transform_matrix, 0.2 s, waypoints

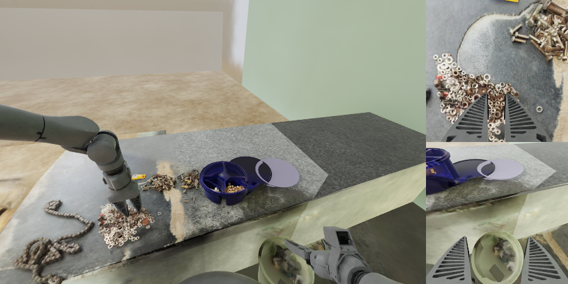R 352 -298 11, 71 1 -71, 1 -100 0, 119. L 468 350 22, 5 2 -100, 34 -94 0, 35. Base. Camera 39 24 638, 84 0 -55, 0 -100 0
right matrix: 0.708 0.005 0.707 0.352 0.002 -1.000 0.006 -0.298 0.707 -0.003 -0.708 0.011; gripper: 0.119
left matrix: 0.938 0.344 0.046 0.468 0.344 -0.939 0.018 0.350 0.050 -0.001 -0.999 0.022; gripper: 0.035
base: 0.000 0.000 0.000

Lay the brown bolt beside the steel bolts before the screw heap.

right matrix: 0.709 0.005 0.705 0.352 0.003 -1.000 0.004 -0.297 0.705 -0.001 -0.709 0.011
left matrix: 0.938 0.344 0.045 0.467 0.344 -0.939 0.018 0.350 0.049 -0.002 -0.999 0.020; gripper: 0.036
